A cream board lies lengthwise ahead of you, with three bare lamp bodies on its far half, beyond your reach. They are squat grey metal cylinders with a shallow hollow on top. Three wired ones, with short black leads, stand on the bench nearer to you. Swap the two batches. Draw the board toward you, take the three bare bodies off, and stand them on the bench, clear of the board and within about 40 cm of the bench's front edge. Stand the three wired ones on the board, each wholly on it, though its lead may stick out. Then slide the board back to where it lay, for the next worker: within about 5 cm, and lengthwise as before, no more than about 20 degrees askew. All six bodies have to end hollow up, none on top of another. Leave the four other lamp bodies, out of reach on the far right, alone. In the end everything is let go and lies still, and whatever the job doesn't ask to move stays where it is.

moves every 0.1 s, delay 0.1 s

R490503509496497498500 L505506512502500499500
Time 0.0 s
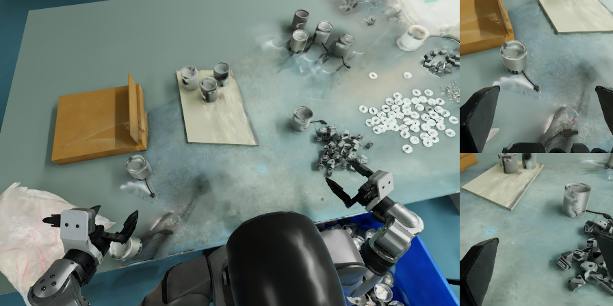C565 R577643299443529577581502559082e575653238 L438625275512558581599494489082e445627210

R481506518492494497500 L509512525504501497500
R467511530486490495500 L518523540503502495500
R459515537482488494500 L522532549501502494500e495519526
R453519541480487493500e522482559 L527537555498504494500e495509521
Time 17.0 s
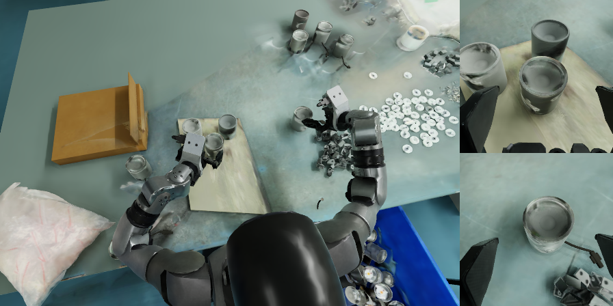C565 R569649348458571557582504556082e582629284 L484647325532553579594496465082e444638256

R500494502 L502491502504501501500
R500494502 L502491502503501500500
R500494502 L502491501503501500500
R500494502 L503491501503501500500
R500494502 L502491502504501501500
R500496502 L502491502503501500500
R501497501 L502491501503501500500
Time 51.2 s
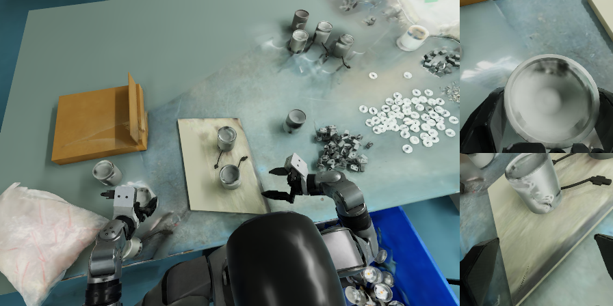C565 R532658297414550512533537587080e582649257 L438664292509569572600497491062e444631214

L498501498
hold
hold
hold
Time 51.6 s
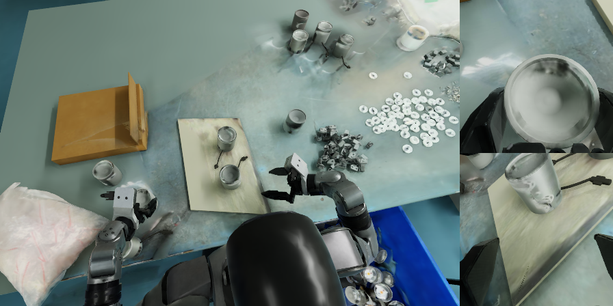C565 R532658297414550512533537587080e582649257 L437665291508569572600497491062e444631213

hold
L500500500499500500520
L500500500500500500520
L500500500499500500517
hold
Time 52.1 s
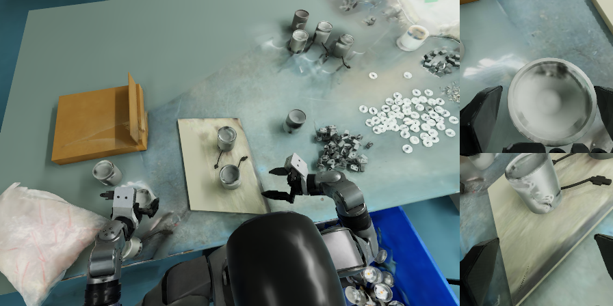C565 R532658297414550512533537587080e582649257 L437664291508569572600498491078e444631213

L501502499
L500502499
L501502499
L500491493501500499500
L499480487503500499500
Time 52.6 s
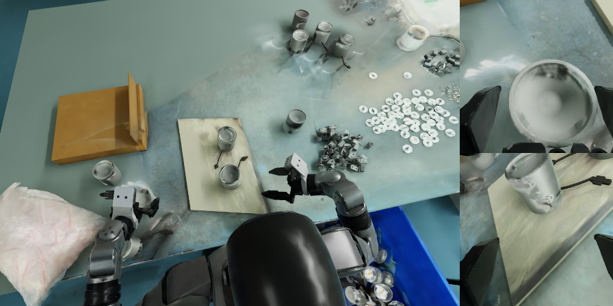C565 R532658297414550512533537587080e582649257 L437664291507569572600498491080e445631212

L499464477506500498500
L498453472509499498500
L495460460510495499500
L492471450510492500500
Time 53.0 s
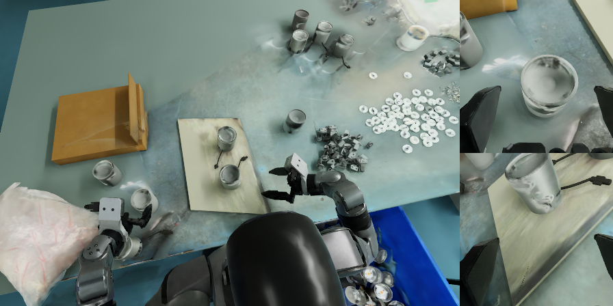C565 R532658297414550512533537587080e582649257 L435652282507563577600497493080e451628204

L490485443509489501500
L489493441508489502500
L491498446506490502500
L492501451505490501500
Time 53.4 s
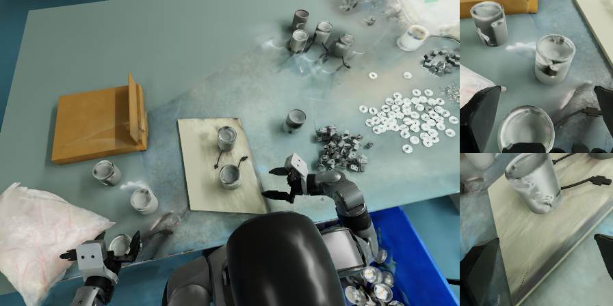C565 R532658297414550512533537587080e582649257 L431646259494552585599496509080e470630192

L494501463503493501500
L495501472502495500500
L498502484
L499502491
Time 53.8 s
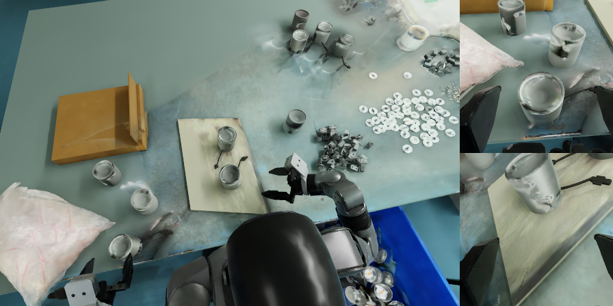C565 R532658297414550512533537587080e582649257 L429646250488548587599498515080e478631190

L501503495
L501503496
L501503496
L501503496498498498500
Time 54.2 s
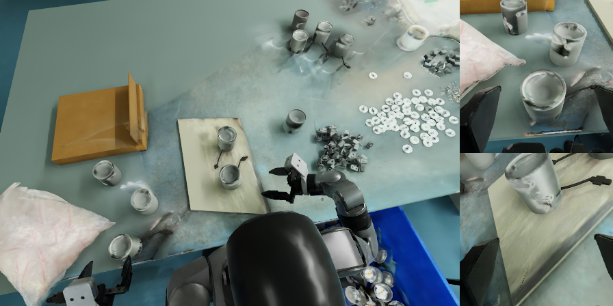C565 R532658297414550512533537587081e582649257 L429646249487548587599498516080e479631190

L501503497
L501503497
L502502497
L502502497
L502502497
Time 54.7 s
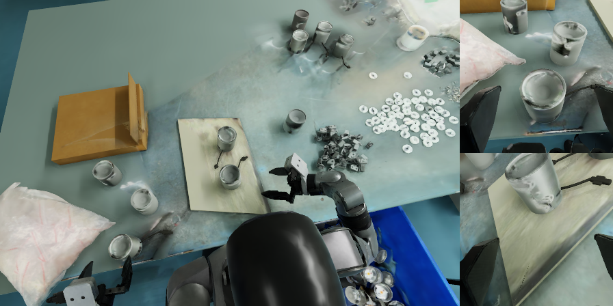C565 R532658297414550512533537587081e582649257 L429646249487549586599498516080e479631190

L502503497
L502503497
L501502498
L501502498
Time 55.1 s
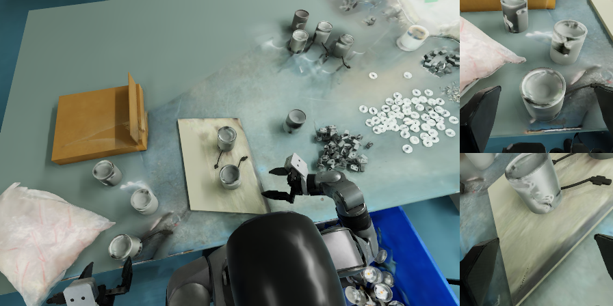C565 R532658297414550512533537587081e582649257 L429646248487549586599498517080e479632191

L501502499
L501502499
L501502498
L501502498
L501502499
L501502499
L502502499
L502502499
L502502499
L501502498
L499515506
L497527515
L495539521
L496543523
L498539520
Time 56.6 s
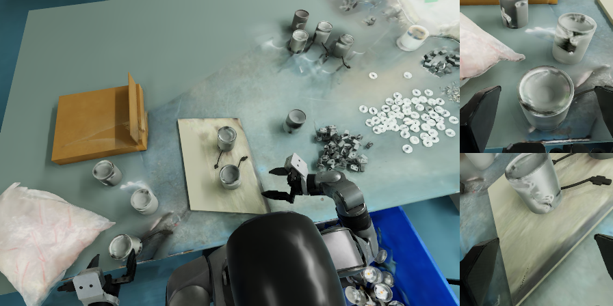C565 R532658297414550512533537587081e582649257 L428655254486548586598497517080e477636193

L500532516
L501519509
L501509504
L501503502
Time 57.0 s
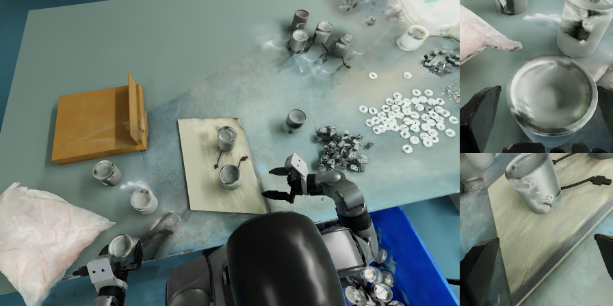C565 R532658297414550512533537587081e582649257 L427664259486550586598496518080e476642196

L501501502
L502501502
L502501502
L502501502
L501500502
L501500502
L501500501
L502500501
L501500502
L501500502
L502500502
L502500501
L502500502
L502500502
L502500501
L502500502
L502500502
L502500502
L502500502
L502500502
L502500501
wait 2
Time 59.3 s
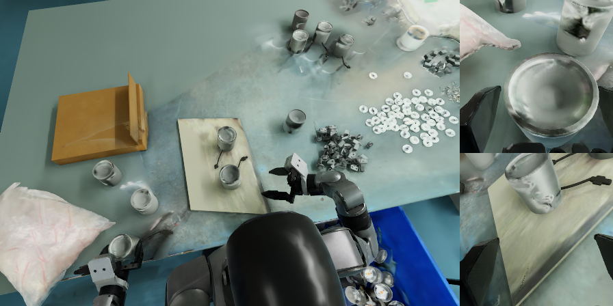C565 R532658297414550512533537587081e582649257 L427665259487550586598496517080e475642196

hold
L500500501500501500460
L500500500500501500460
L500500500500500500460
L499501500500500500460
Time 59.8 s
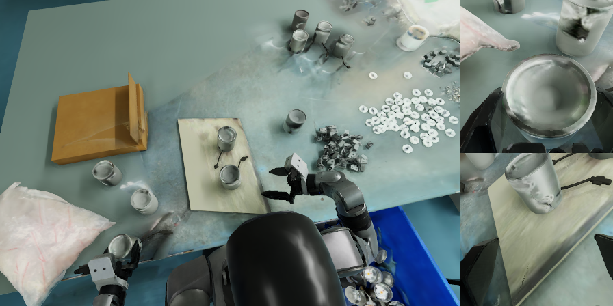C565 R532658297414550512533537587081e582649257 L427665259487550586599497517061e475642196

L499501500500500500460
L500501500500500500460
hold
hold
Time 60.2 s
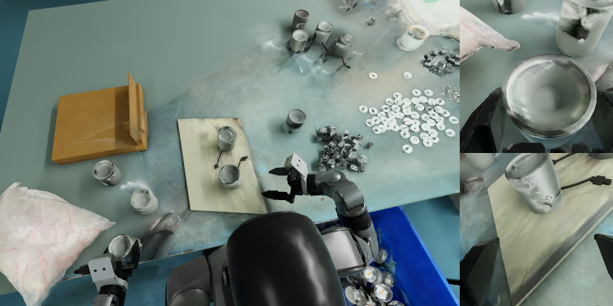C565 R532658297414550512533537587081e582649257 L428665259487550586599497516061e475641196

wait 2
L499485501500499499490
L499470502500498499490
L498446508501497500490
L498434513502497501490
L500442534502497500490
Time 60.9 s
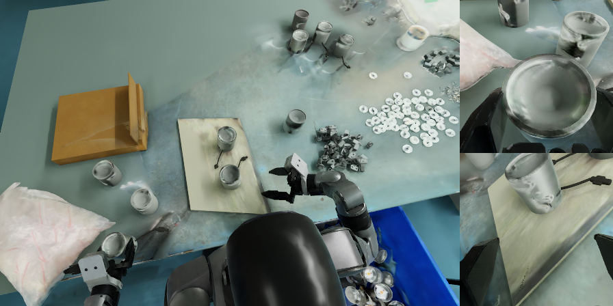C565 R532658297414550512533537587081e582649257 L427654260485551585598497519061e471637195

L501457552502497500490
L502481564501496498490
L501497566499496497490
L503508568498497497490
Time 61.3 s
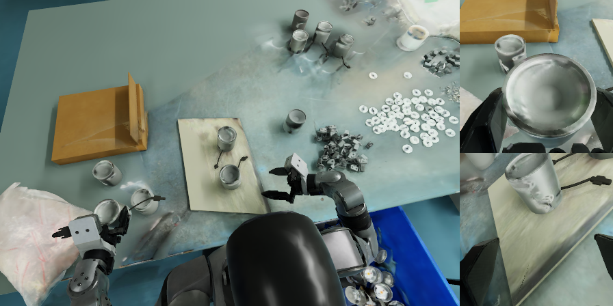C565 R532658297414550512533537587081e582649257 L427639280483548586598499520061e454633203

L502512568497496497490e464499559
L508512568499495497490e473498560
L514513568498496497490
L523514564497496498490
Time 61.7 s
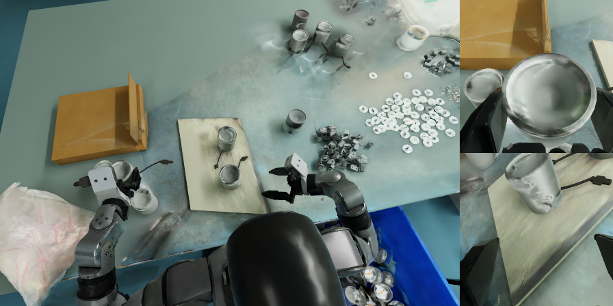C565 R532658297414550512533537587081e582649257 L430641306482548586598497522061e441633224

L529514562497496499490
L537515558496496499490
L540510556497496500490
L543513553496497501490
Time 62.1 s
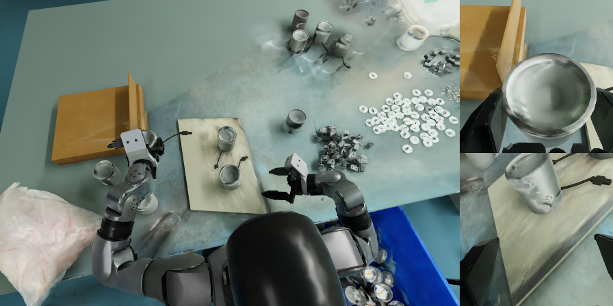C565 R532658297414550512533537587081e582649257 L442643329482550585597494524061e441634248

L540505554498496503490
L538514546499499504490
L537518538501502504490
L526524524503505504490
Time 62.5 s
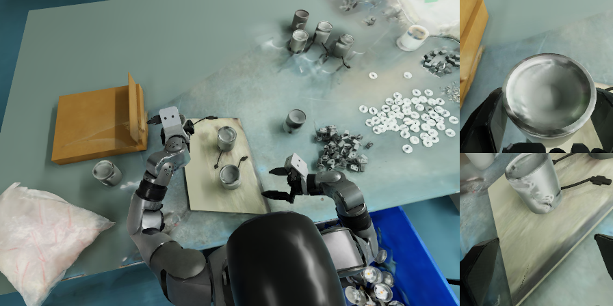C565 R532658297414550512533537587081e582649257 L459651346483554582597495524061e451638267

L525522517504509502490
L513512511505506502490
L507506508505504502490
L504497507504502501490
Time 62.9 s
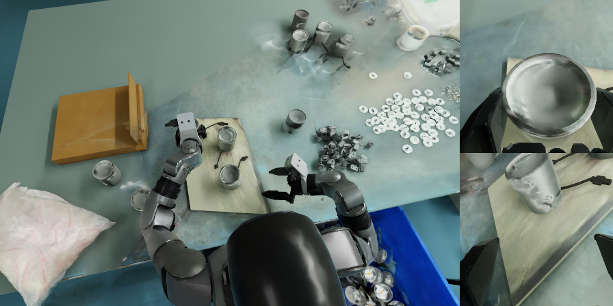C565 R532658297414550512533537587081e582649257 L466662350487554583598496518061e456642269

L503496504
L503496503
L503496503
L503496503
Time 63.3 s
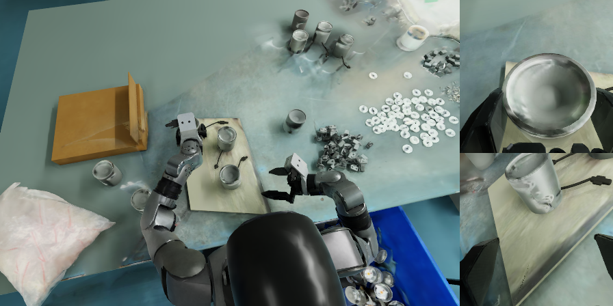C565 R532658297414550512533537587081e582649257 L466662350487552585598496517061e457642269

L503496503
L503496503
L503496502
L503496502500502501521
L503496503501502501521
L502496503501501501517
L501490505
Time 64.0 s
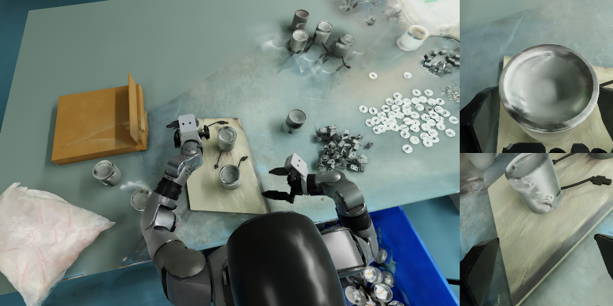C565 R532658297414550512533537587081e582649257 L467664350488554583599497516080e457643269

L502488506503500501500
L502488505503501501500
L502488505503501501500
L502475499503501501500
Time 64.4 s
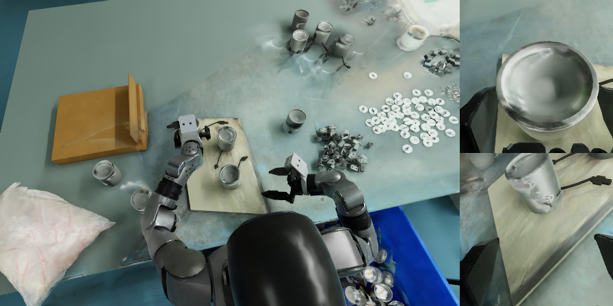C565 R532658297414550512533537587081e582649257 L467664350488554583599496516080e456643269

L503462492503501501500
L504448478503502499500
L507442467503504498500
L508460451501509495500
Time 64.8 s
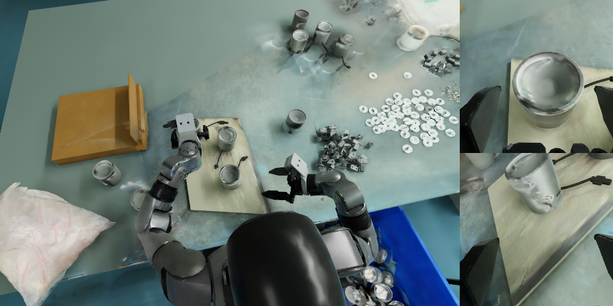C565 R532658297414550512533537587081e582649257 L467653342488554583599497516080e452642264

L511481440500515492500
L510498435500518490500
L512500436502519490500e483507436
L511498439503518489500e492504431
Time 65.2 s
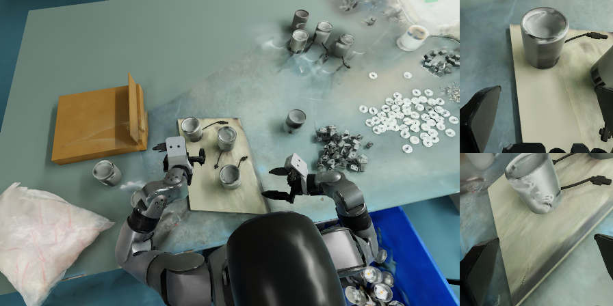C565 R532658297414550512533537587081e582649257 L468655322505559580599488503080e445642249

L508496441504517490500
L504496447505516492500
L502498452505515493500
L500497467505511496500
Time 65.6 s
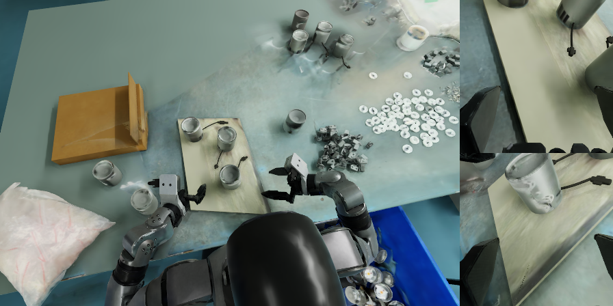C565 R532658297414550512533537587081e582649257 L472660296532558575594469483080e447643221

L497497477504507499500
L499497489503505500500
L499497497502502501500
L500497502
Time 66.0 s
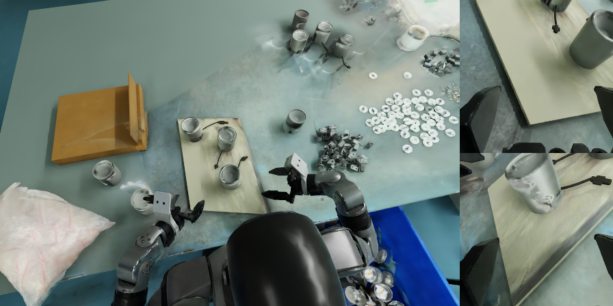C565 R532658297414550512533537587081e582649257 L472660290538556574592468477080e451642211

L500498502
L500498501
L500498501
L500498502
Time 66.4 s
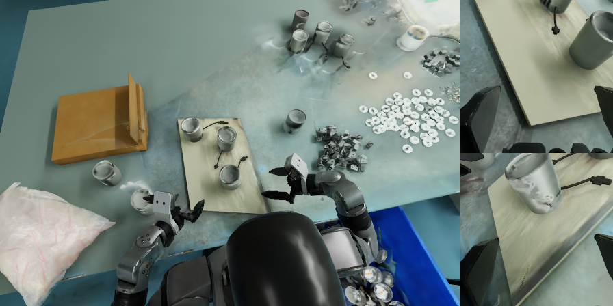C565 R532658297414550512533537587081e582649257 L472660290537555574592469477080e451642211

hold
hold
hold
hold
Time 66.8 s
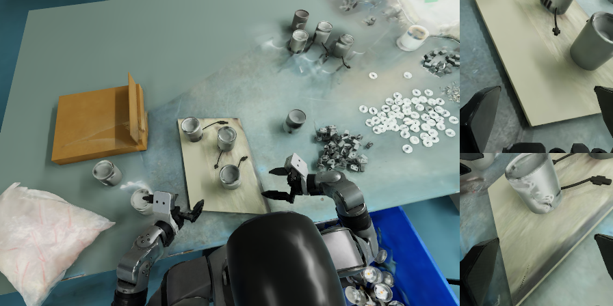C565 R532658297414550512533537587081e582649257 L471659290537555575592469477080e451642212

hold
hold
hold
R499511500 L500511500
R499521501 L499522500
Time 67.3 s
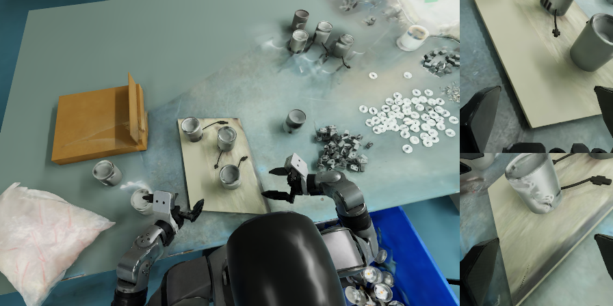C565 R532659297414550511533538586081e582649256 L472660290538555575592469476080e451642212

R498529502 L498529502
R497530502 L499531502
R492523498 L506524501
R487517496 L513517501
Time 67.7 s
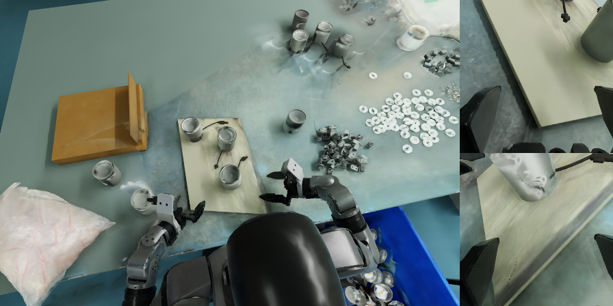C565 R531668297414550512534538586081e581650252 L471669291537555575592469477080e455646211

R481508492 L522508501
R477505490 L527504500501502500500
R476501494500501499500 L527500505
R476500500 L524499511
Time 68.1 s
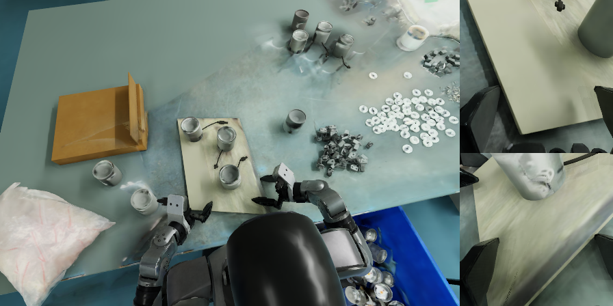C565 R526671296415550515536536586081e578653251 L476672292535555576593471478080e458649212

R479498508498501500500 L523497517499503497500
R481496512497500502500 L524494519499505494500e494512531
R481495516497500503500 L523493524499506492500e493510536
R481495520496499504500 L523493527499507491500
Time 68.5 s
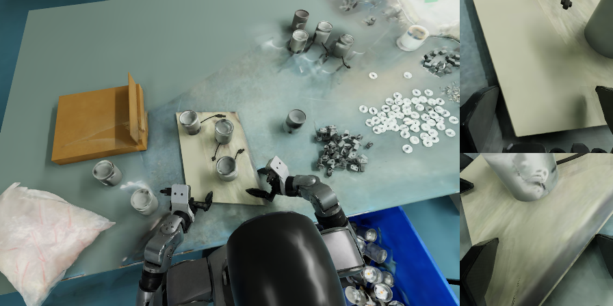C565 R523671304419555523545532583082e573655257 L475673300526558577596478484082e457653221

R480495523497500504500 L522493531499506490500
R479495524497500504500 L522494532499506491500
R477494525498500504500 L521494534500506491500
R477495525497499504500 L522494534500507492500
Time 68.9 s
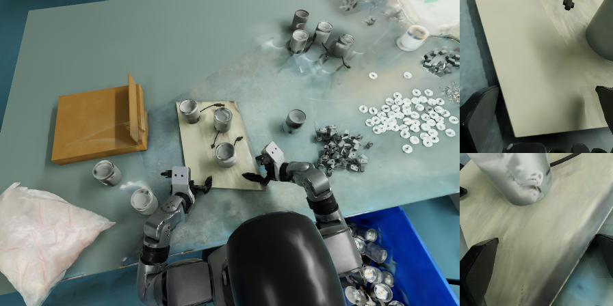C565 R521671316423556530553531579082e568656266 L474672312525560576596477487082e455655235

R475494525498499505500 L521494535500507492500
R474493525498499505500 L521494535500506492500
R474494525498499505500 L521494535500506492500
R474493526499499504500 L523493536501507492500
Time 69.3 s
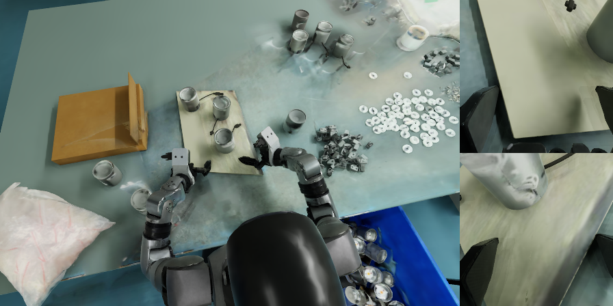C565 R519671329426558535560531574082e563653276 L472672325524561576596475489082e455654248

R473493526499499504500 L523494536500507493500
R472493527499499504500 L523493537501507493500
R471494527499499505500 L523495537500506493500
R471492527499499505500 L524493538501506493500
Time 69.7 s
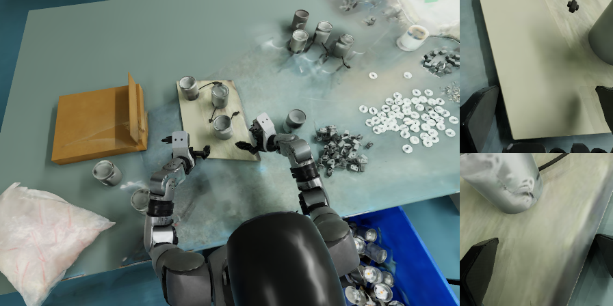C565 R516671341431559541566530569082e557649284 L471672338523562575596474492082e457650260

R471493521499498505500 L526494532501507493500
R472492517499497505500 L526493527501508493500
R473492506499495506500 L528494516501508493500
R476493497499494506500 L528494507501508494500
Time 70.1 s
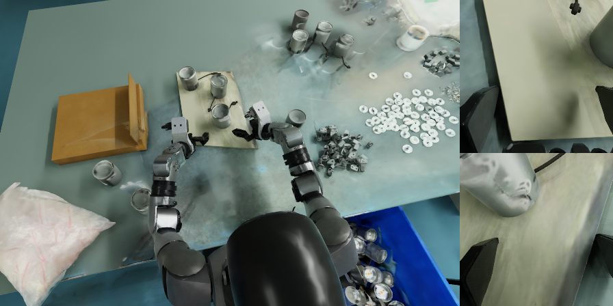C565 R514671353434560545571530564082e552643291 L469672350522562575596473494082e459645269

R476492491499493506500 L530494502502509494500
R476492490499493505500 L530494500501509494500
R476492490499493505500 L530494500501509494500
R476492490499493505500 L530494500501509494500
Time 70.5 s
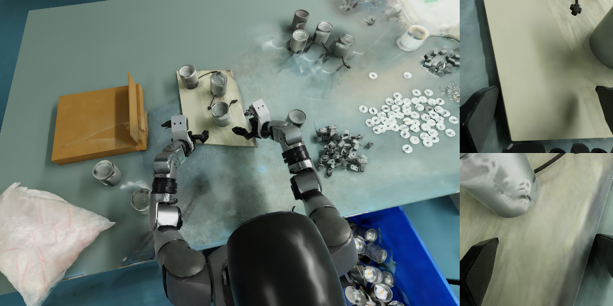C565 R514671353434559546571530564082e551642291 L469672350522562576596473494082e460644270

R476492490499493505500 L530494500501509494500
R476492490499493505500 L530494500501509494500
R483494493500495503500 L521495500501506496500
R490497496500497502500 L513496501501504498500
R499492499500496502500 L503490500501504497500
R506487502500496503500 L495486499501506497500
R504481501504497503500 L498479500505504499500
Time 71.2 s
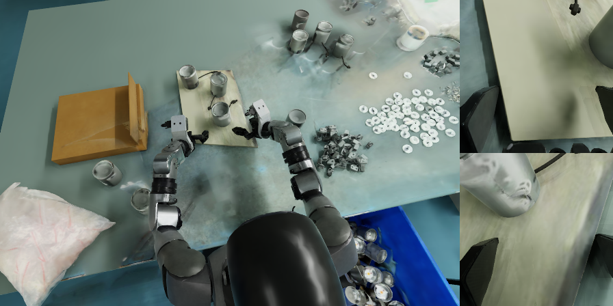C565 R515671352432559544569531565082e552642291 L469672350525562575595471492082e459645269

R500474503510501502500 L500473503510500502500
R499462498519505502500 L503461499518496506500
R503456493523508502500 L500456493521493509500
R506453486523509501500 L499452485521491509500
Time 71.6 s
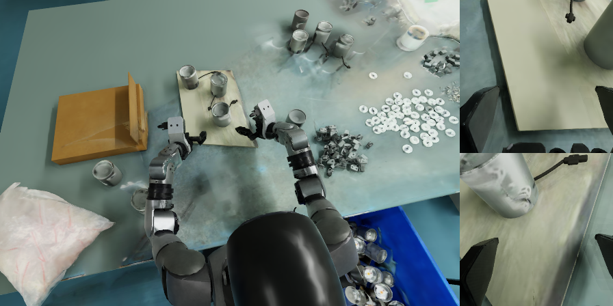C565 R518666350434552554572524565082e555647286 L467666346519555582597477493082e457647264

R512456483521511500500 L497455479518490509500
R511465483516509500500 L498464480514492507500
R508473486512507500500 L499471484511494505500
R503481493507503500500 L501480492508497503500
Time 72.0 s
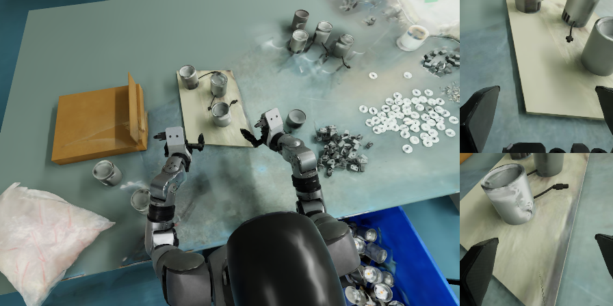C565 R522657344441542569579513559082e556654278 L466657339506544589599487501082e457652257

R499488497504501500500 L502485498506499501500
R497492499 L503489502504501500500
R496494500 L502491502
R496494500 L502491502
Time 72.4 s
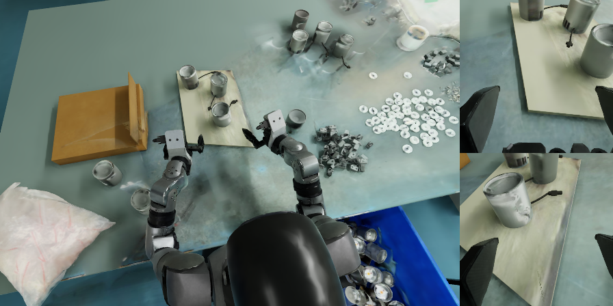C565 R523655342443540572581511558082e556655276 L465655337503542591599488502082e457653255

R496494500 L502491503
R496495500 L502491503
R496494500 L502491502
R496494500 L502491502
R496494500 L502491503
R496494500 L503491503
R496494500 L502492502
R496494500 L502492502
R496494500 L503492502
R496495500 L502491503
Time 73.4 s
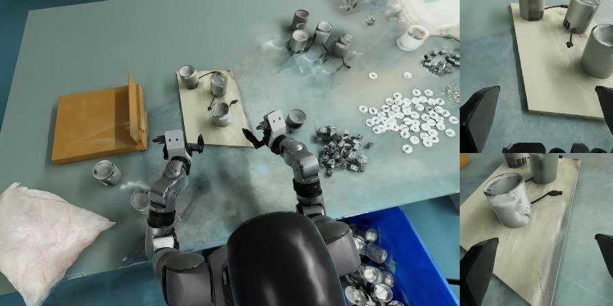C565 R523655342443540572581511558082e556655276 L465655337503542591599488502082e457653255

R496496500 L502491503
R497498500 L502491503
R498498500 L502491503
R498498500 L502491503
